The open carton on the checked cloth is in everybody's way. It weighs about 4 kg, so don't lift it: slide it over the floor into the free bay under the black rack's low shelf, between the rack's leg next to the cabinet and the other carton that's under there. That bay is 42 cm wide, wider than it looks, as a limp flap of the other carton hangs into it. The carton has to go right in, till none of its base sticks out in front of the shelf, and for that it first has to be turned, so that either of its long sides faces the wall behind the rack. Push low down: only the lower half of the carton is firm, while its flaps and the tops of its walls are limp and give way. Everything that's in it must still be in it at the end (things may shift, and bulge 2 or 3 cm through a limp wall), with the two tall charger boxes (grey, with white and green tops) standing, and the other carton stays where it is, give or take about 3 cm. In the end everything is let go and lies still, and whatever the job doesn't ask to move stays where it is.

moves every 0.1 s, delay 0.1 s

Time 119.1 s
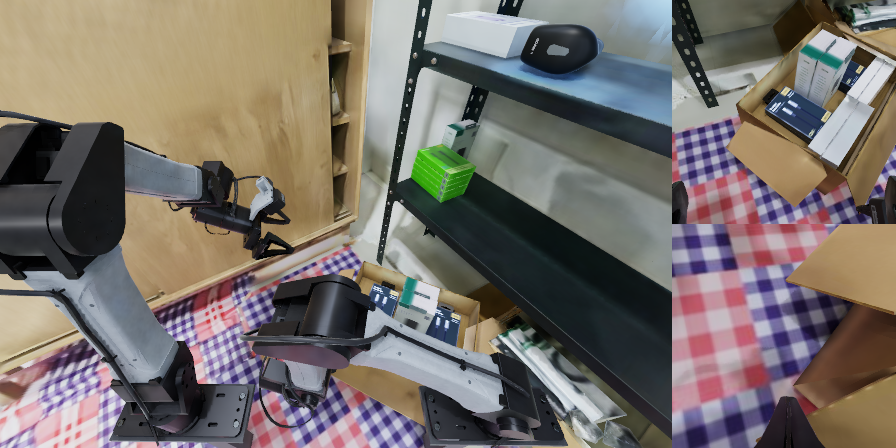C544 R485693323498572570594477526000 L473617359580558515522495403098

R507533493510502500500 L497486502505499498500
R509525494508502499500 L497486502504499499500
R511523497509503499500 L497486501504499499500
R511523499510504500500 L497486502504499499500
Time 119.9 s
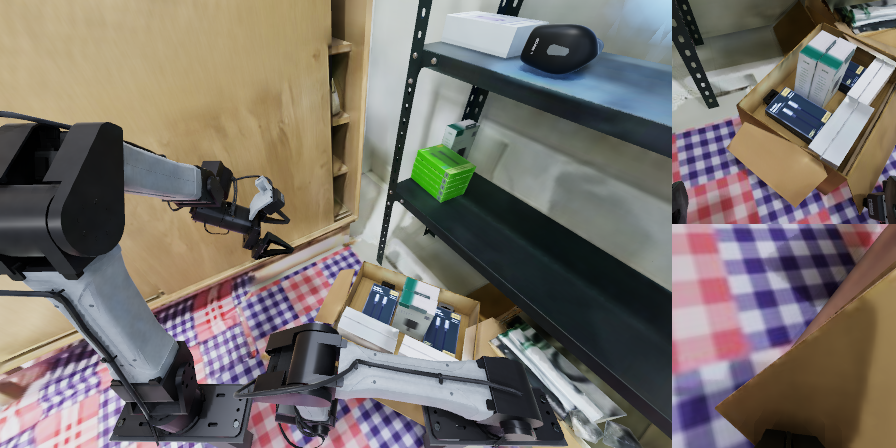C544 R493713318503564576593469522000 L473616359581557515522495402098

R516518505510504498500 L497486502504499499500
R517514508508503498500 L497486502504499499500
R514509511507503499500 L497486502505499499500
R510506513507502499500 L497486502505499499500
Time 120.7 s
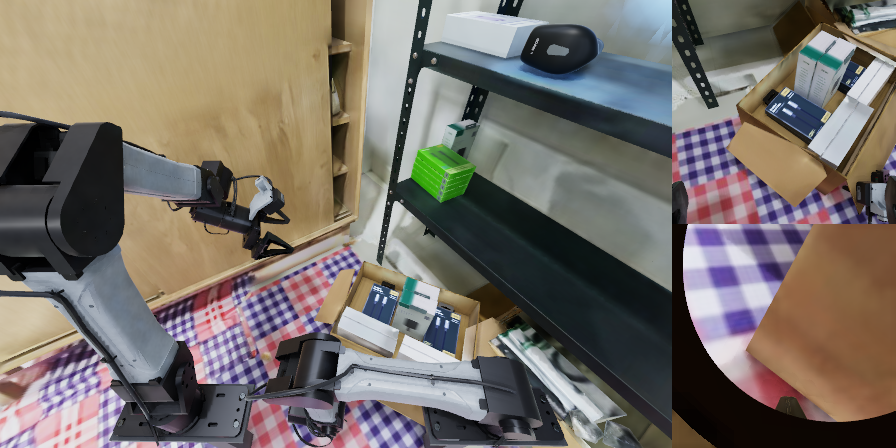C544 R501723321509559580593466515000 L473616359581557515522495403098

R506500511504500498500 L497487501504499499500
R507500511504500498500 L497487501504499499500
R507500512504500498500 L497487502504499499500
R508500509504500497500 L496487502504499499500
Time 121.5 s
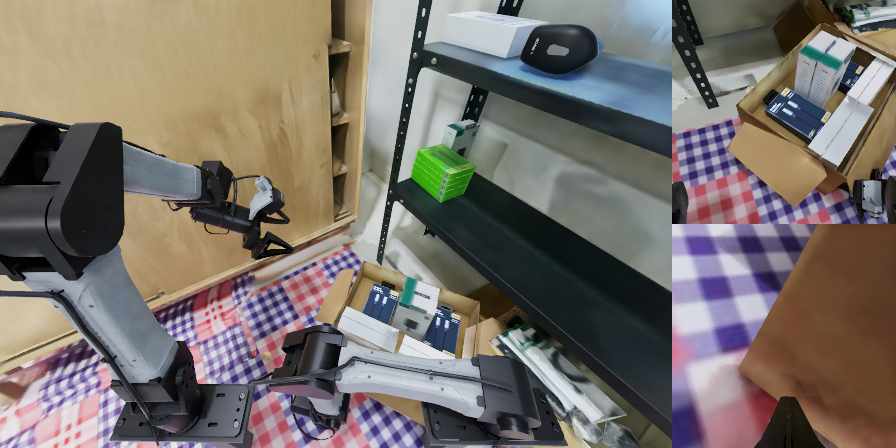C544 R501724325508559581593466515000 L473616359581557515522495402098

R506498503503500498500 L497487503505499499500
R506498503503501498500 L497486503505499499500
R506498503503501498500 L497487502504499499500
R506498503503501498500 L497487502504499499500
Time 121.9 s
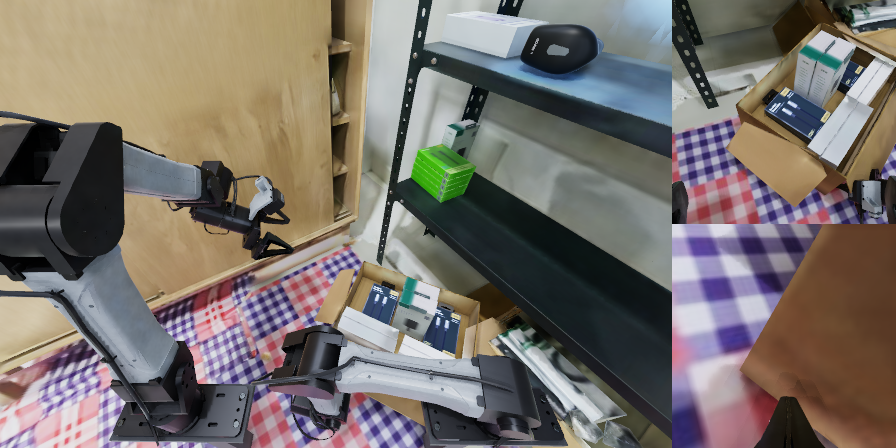C544 R501724325508559581593466516000 L473616359581557515522495402098

R506498503503501498500 L497487502504499499500
R506498503503501498500 L497487502504499499500
R506498503503501498500 L497487502504499499500
R506498503503501498500 L497488502504499499500
R506498503503501498500 L498492502503499499500
R506498503503501498500 L499496501
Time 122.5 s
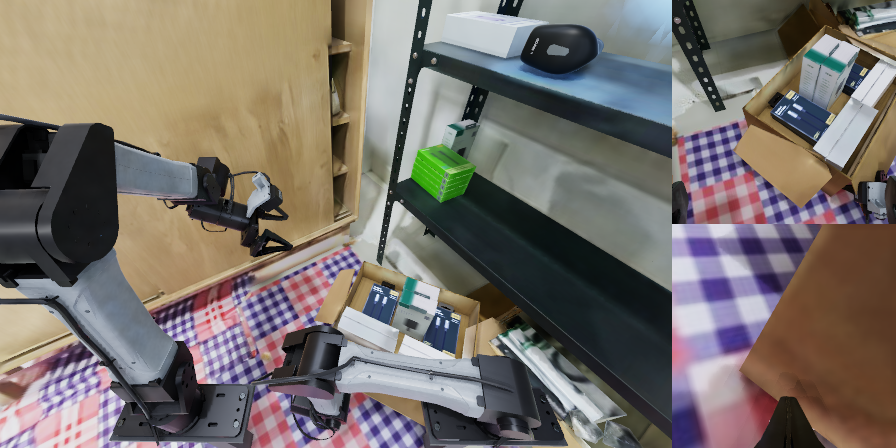C544 R501723325508558581593466516000 L473614359581557517522498403098

R505499503503500498500
R503499502
R502499501
hold
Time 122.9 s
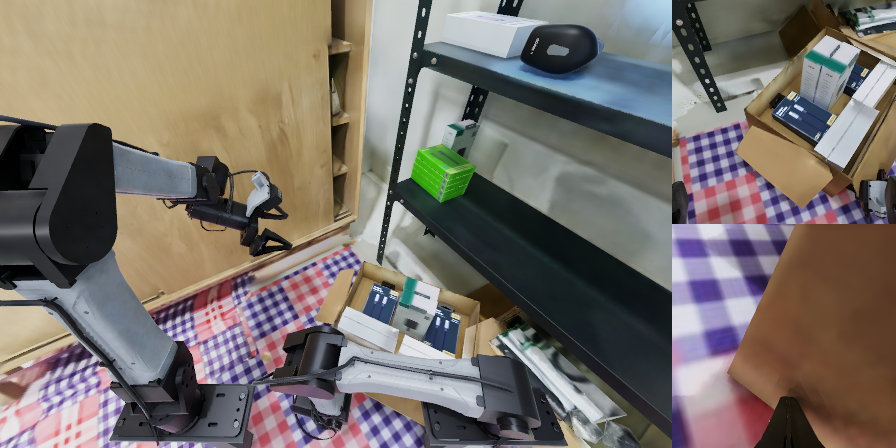C544 R503723326509557582592464514000 L472613360581556518522499403098

hold
hold
hold
hold
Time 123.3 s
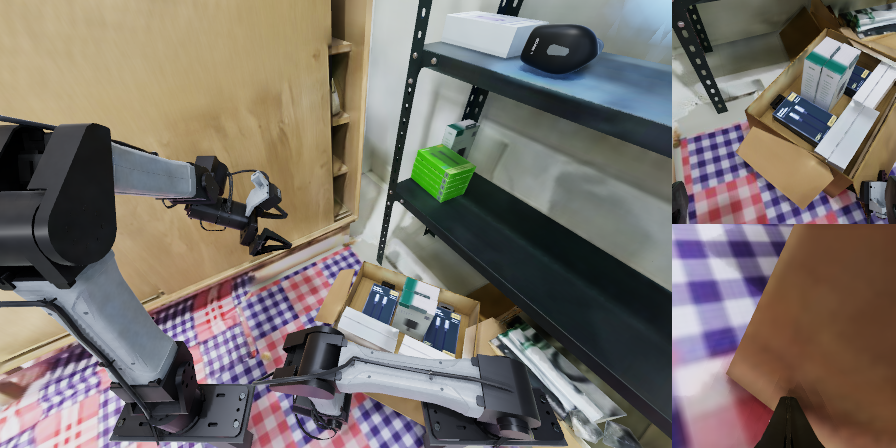C544 R503723326510556582592463514000 L472613360581556518522499403098

hold
hold
hold
R506499505501501499500
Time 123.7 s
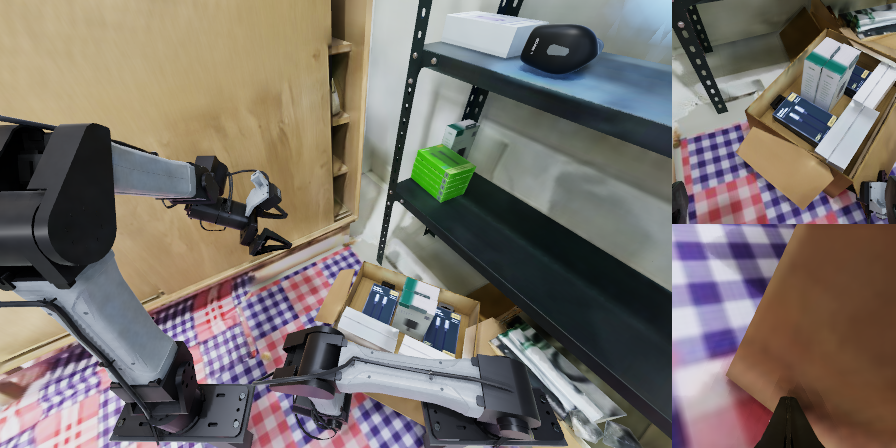C544 R503723326510556582592463514000 L472613360581556518522499403098

R512497510503502498500
R518493513506504496500
R523489517509506494500
R526486518510507493500
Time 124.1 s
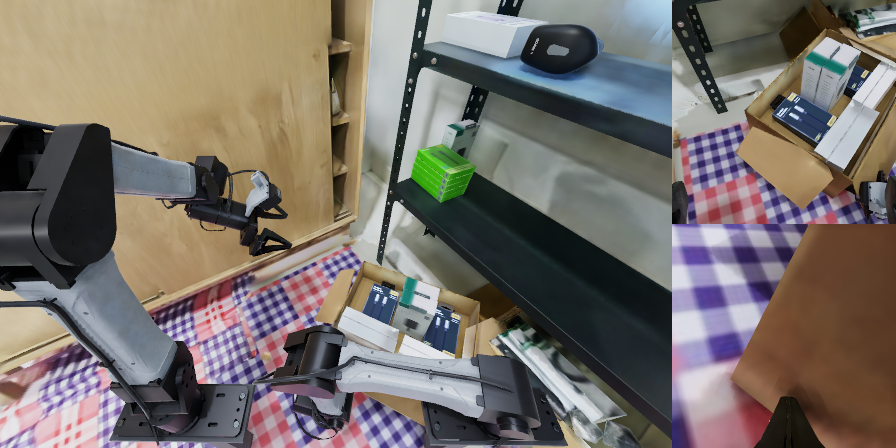C544 R502723326508556583592464515000 L472613359581556518523499403098

R528484520512508493500
R530482521513509492500
R531480522515510492500
R531480524515511493500
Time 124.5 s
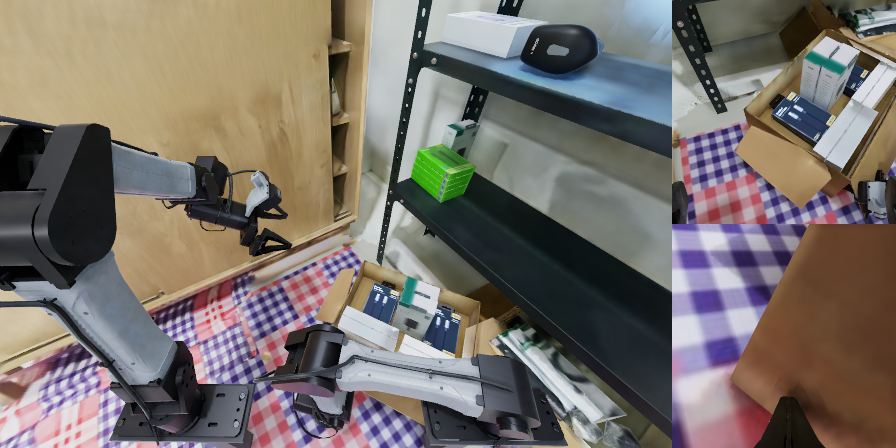C544 R502723327508555583592464515000 L472613359581556518523499403098

R531480526515512494500
R532480527514513494500
R531481527514513495500
R530481527514514496500
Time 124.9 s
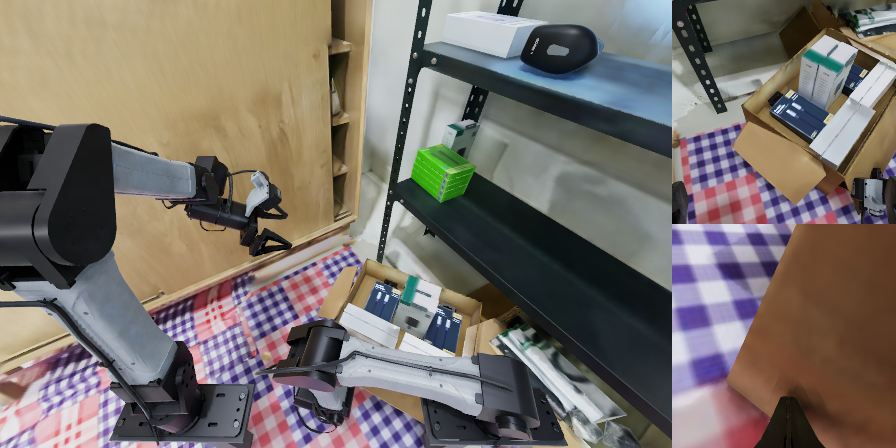C544 R503721330511552585593464511000 L472613359581556518523499403098

R530482528513514496500
R500500500500500500500
R500500500500500500500
R501500496
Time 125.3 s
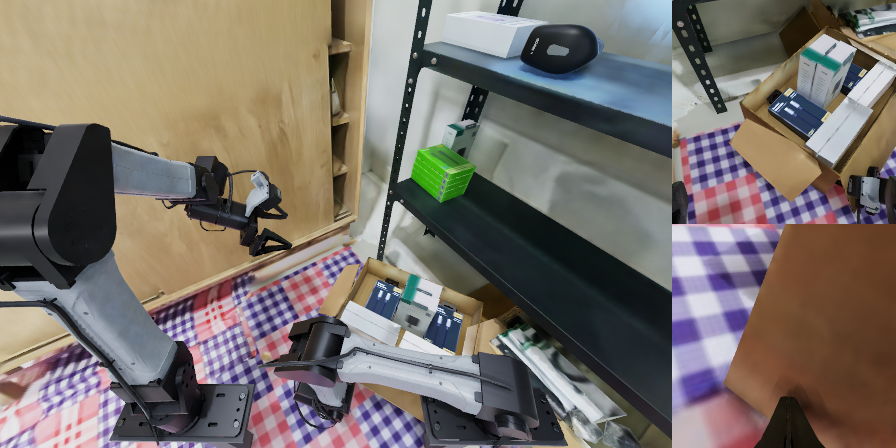C544 R504721331512551585593464508000 L472613359581556518523499403098

R501500496
R508497500503502498500
R515494505505504497500
R518491507507505496500
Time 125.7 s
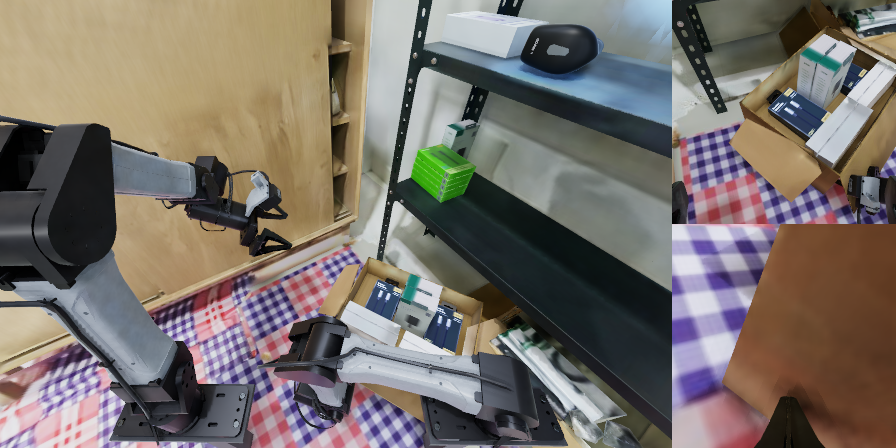C544 R504721331513551585593464508000 L472613359581556518523499403098

R519488509509506495500
R520486510511506495500
R521484512512507494500
R523481513513508494500
R525479515515509494500
R525478518515510495500
R525478521516511496500
R526477524516513497500
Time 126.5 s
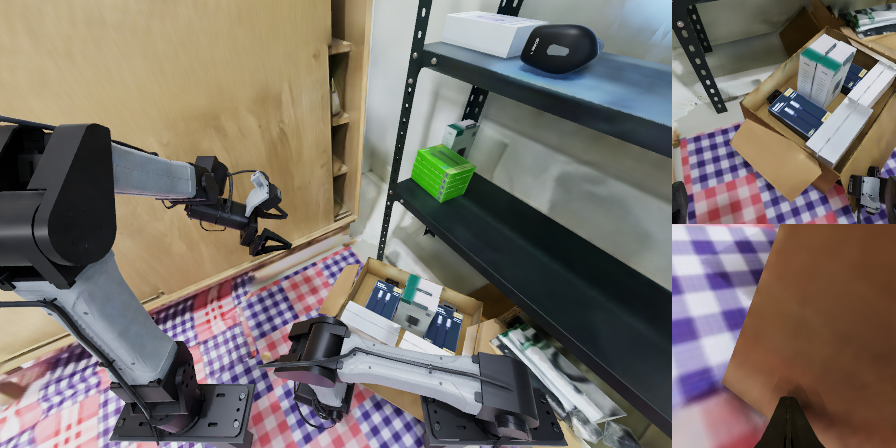C544 R504721331513551585593464507000 L472613359581556518523499403098

R528477526517515498500
R528478527516516499500
R527480527515516500500
R527481526514515500500
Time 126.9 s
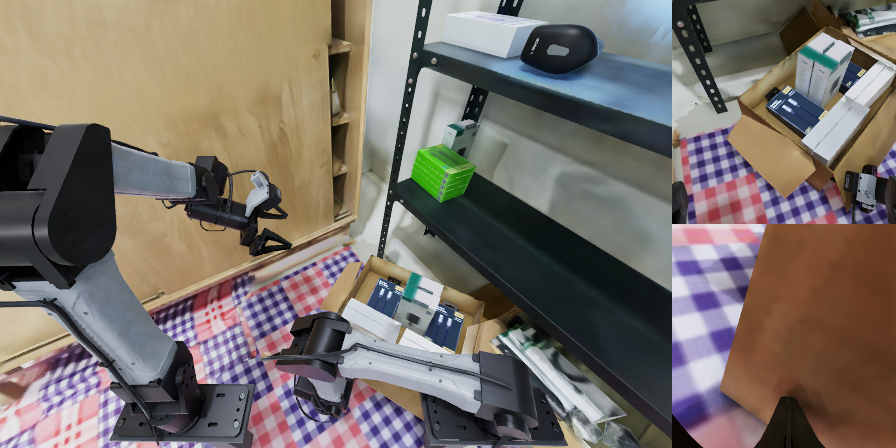C544 R505719335517547587594466500000 L472613359581556518523499403098

R526482526513515500500
R527483525512515500500
R527484525512515500500
R527485524512515500500
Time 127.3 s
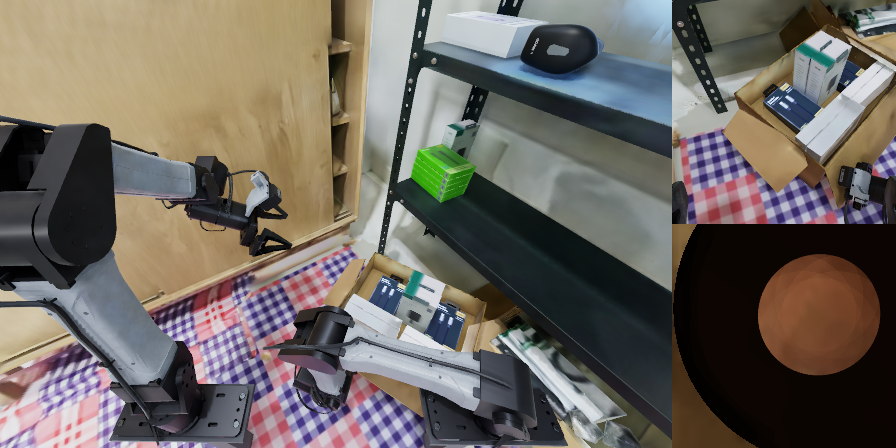C544 R506718339521544587595470493000 L472613359581556518523499403098

R527485524511515500500
R527486524511515500500
R527487524510514500500
R527487523510514500500
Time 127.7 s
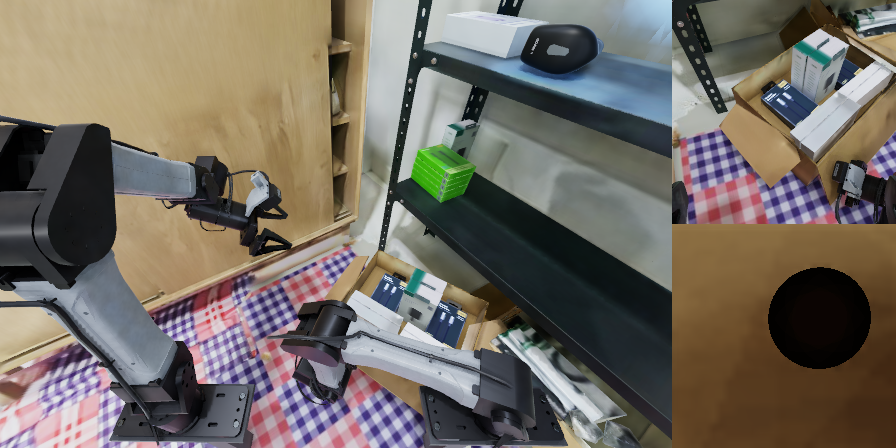C544 R507717342525542587595473485000 L472613359581556518523499403098

R528488523509514500500
R527488523509515500500
R527489523509515500500
R526489523509515501500
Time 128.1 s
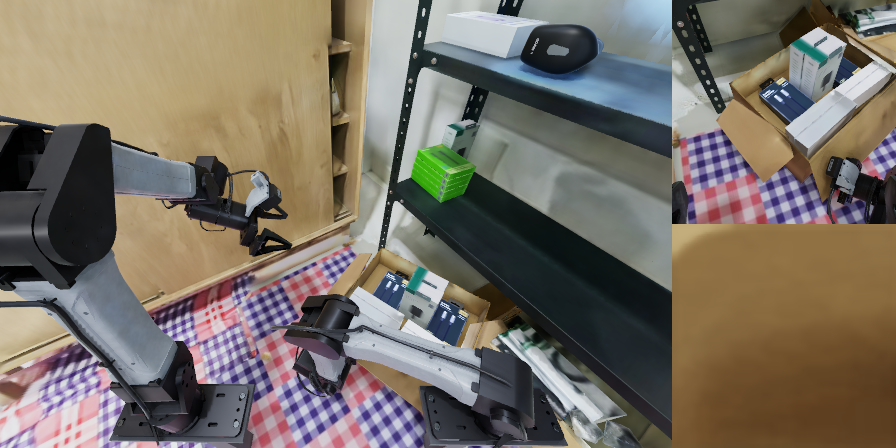C544 R508716346529540587595477479000 L472613359581556518523499403098

R527489523509514501500
R527490522509514501500
R528490522508514500500
R528491522508514500500
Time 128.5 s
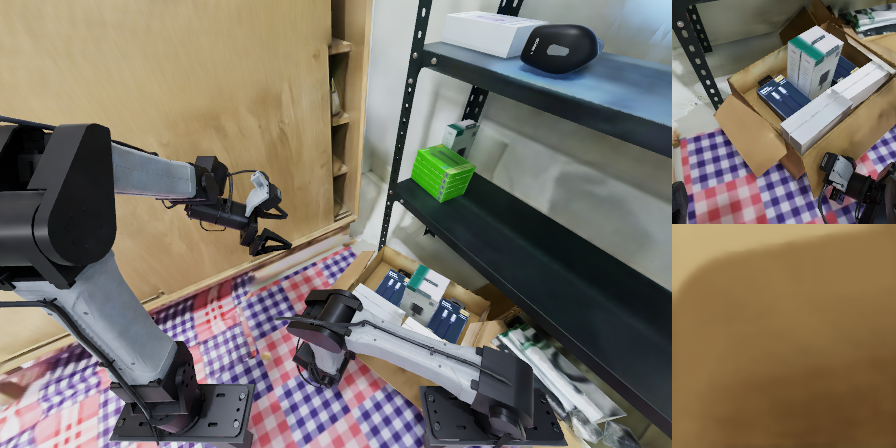C544 R509715350533538586594481473000 L472613359581556518523499403098

R528491522508514501500
R528491522508514500500
R528491521508514500500
R529491521508514500500
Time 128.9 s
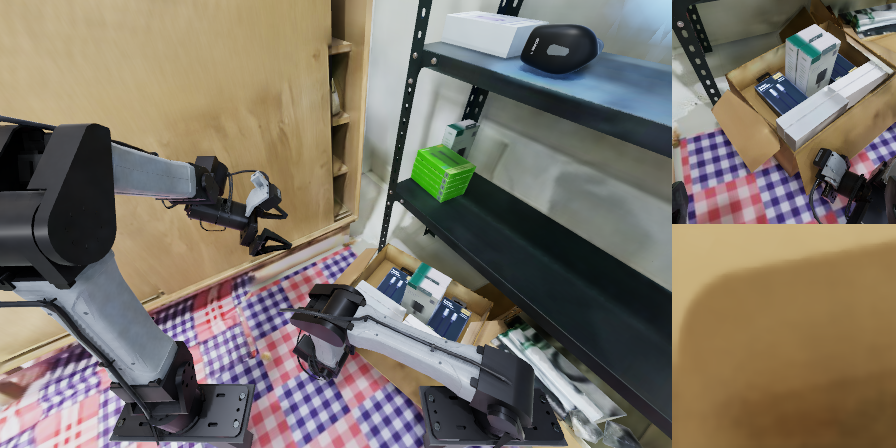C544 R510715354536537585593485467000 L472613359581556518523499403098

R529491521508514500500
R529492521507514500500
R530492521507514500500
R530492521507514500500
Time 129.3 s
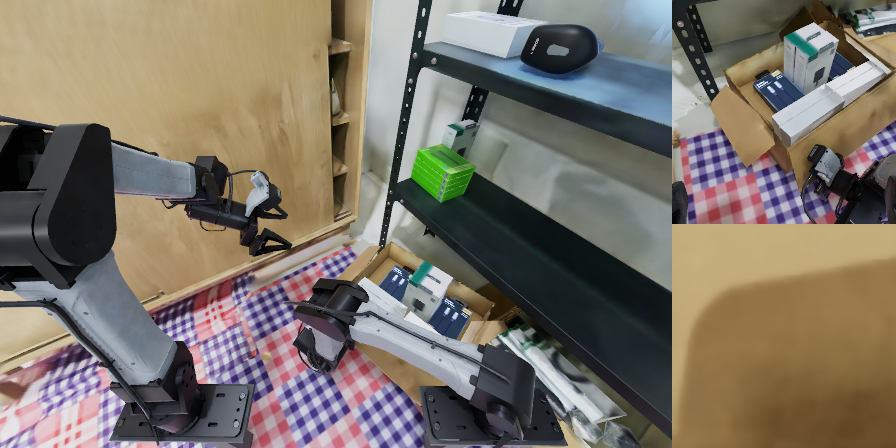C544 R511714357540536584591488461000 L472613359581556518523499403098

R500500500500500500500
R500500500500500500500
R503500500
R503500500
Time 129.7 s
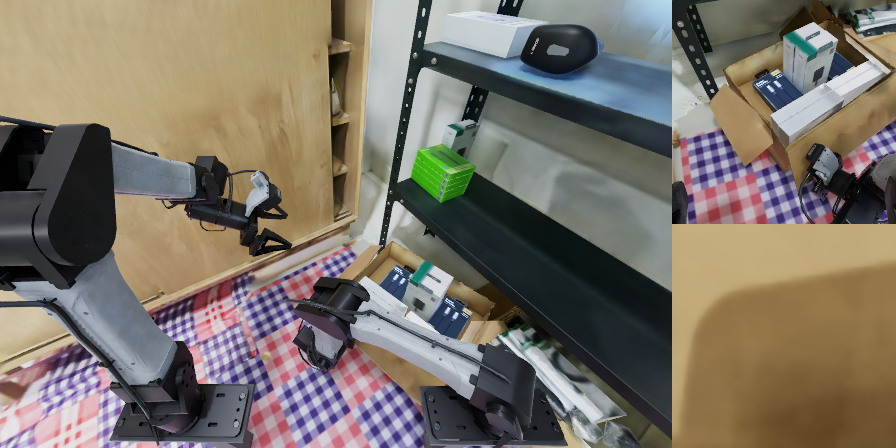C544 R511714358541536584591489460000 L472613359581556518523499403098

R499501495
R494501490
R494504477497500501500
R493507467496500505500
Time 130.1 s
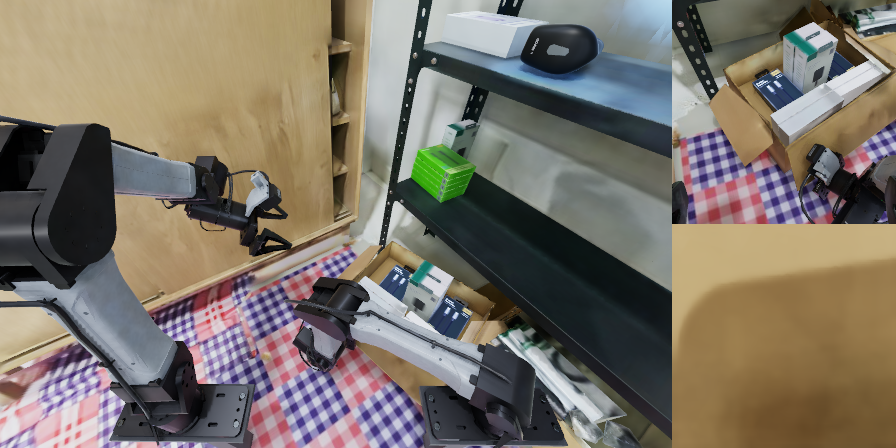C544 R512714356543536582590483460000 L472613359581556518523499403098

R491506471497500508500
R501510473494502511500
R514513474490503510500
R521515472487504507500
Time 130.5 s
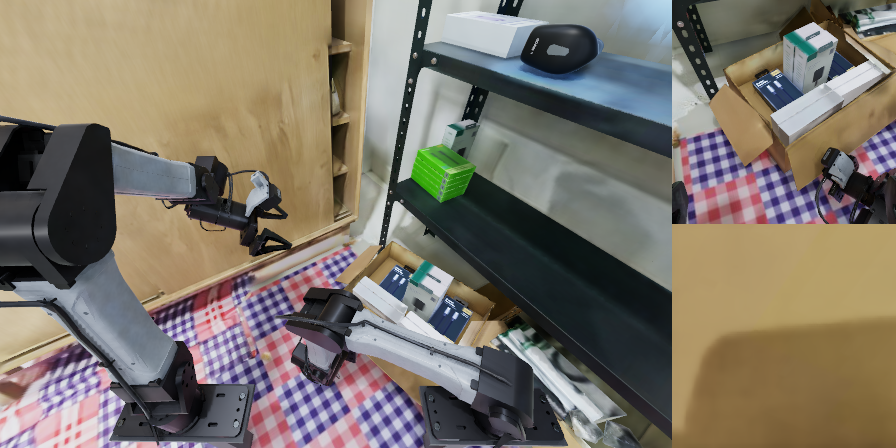C544 R514717347543541581590481461000 L472613359581556518523499403098

R522516479487504506500
R520516488489504507500
R518515493491503505500
R517512499492502502500
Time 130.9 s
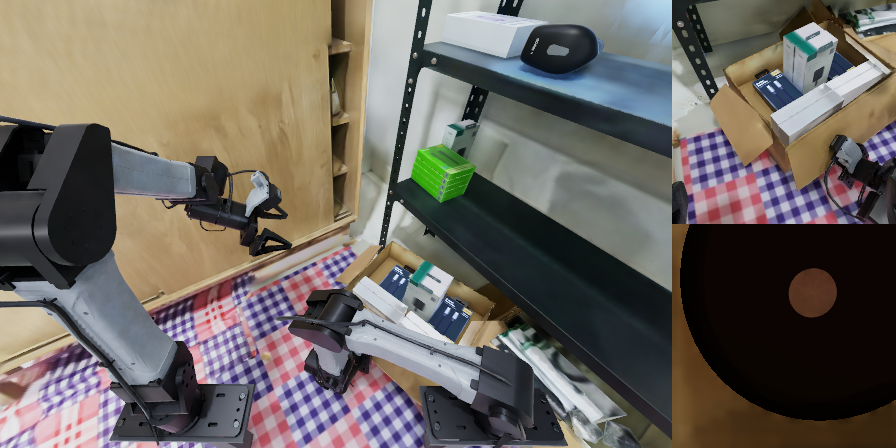C544 R523722340544550575590481460000 L472613359581556518523499403098

R515511504494500500500
R514509506494499499500
R515507505494499497500
R512497506498500495500
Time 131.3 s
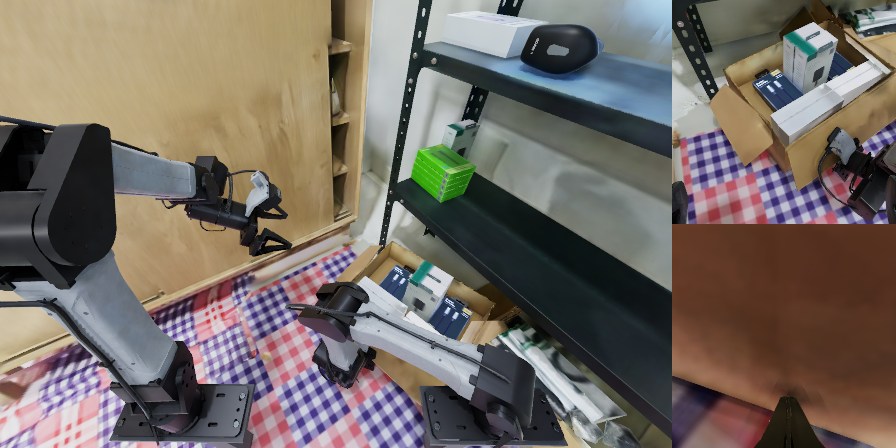C544 R527724343543553573590483459000 L472613359581556518523499403098

R511487510504503494500
R514483512506504494500
R516480513508505493500
R518478514510506492500
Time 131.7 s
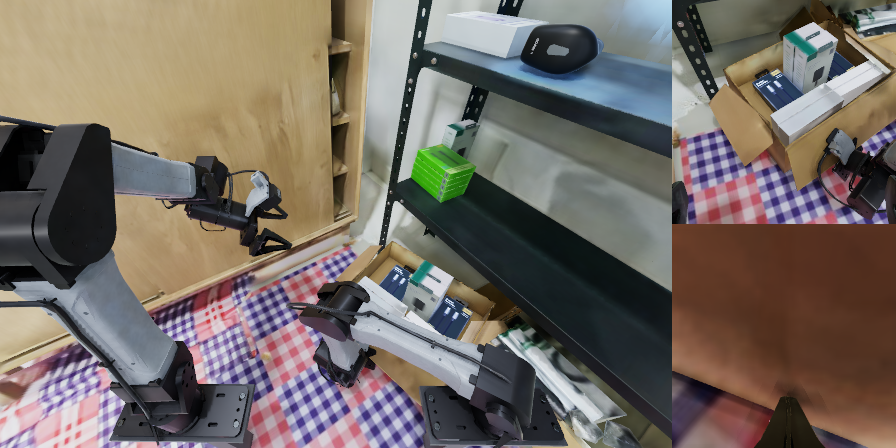C544 R527724343542554573590481461000 L472613359581556518523499403098

R519475516512507491500
R520471518513507490500
R521468520516508490500
R522466522516509489500
R524465525517510489500
R524464528518512490500
R524464529518513490500
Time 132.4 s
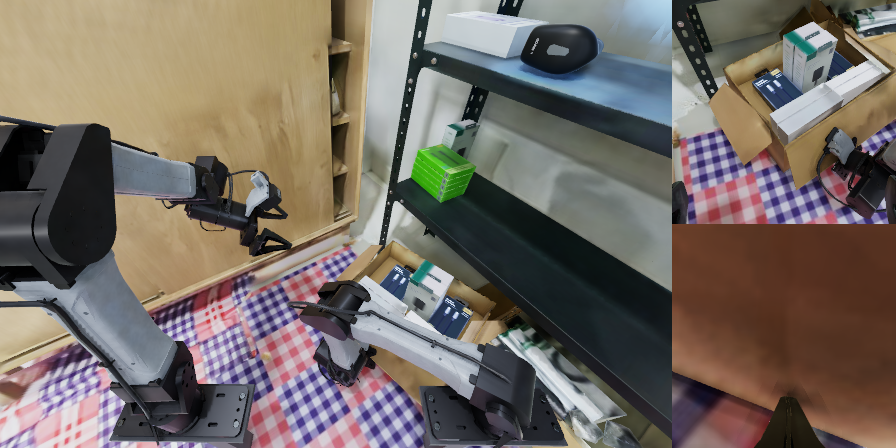C544 R527724344543553573590482460000 L472613359581556518523499403098

R524464529517513491500
R523465529518513492500
R522465529517513492500
R523466528517513492500
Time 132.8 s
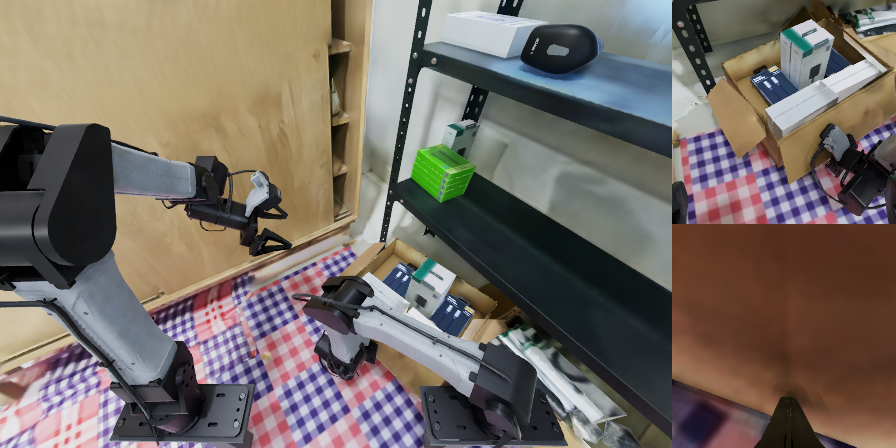C544 R529722347548550572587481455000 L472613359581556518523499403098

R523466528517513493500
R523466528517513493500
R523466528517514492500
R522466529516514493500
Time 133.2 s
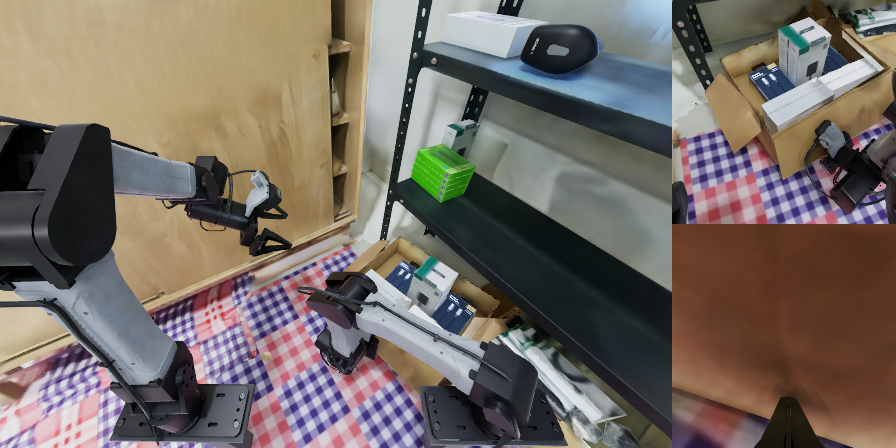C544 R531721350552547571585482450000 L472613359581556518523499403098

R522466529517513494500
R522466529517513494500
R522467529516513494500
R522467529516513494500
